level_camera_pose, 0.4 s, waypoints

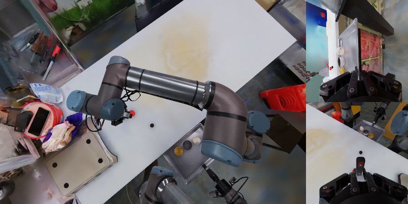R -146 729 44, 38 92 -11, -24 -1 -97, 26. L 342 922 -285, -51 60 62, 37 80 -47, 7. Camera 904, 0 99 16, 100 0 0
R463682261538592489476499403026 L586730179449560562537580453007

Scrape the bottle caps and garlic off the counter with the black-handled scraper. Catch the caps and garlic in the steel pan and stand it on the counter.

R477687258557580484475498403000 L586730179449560562537580453000
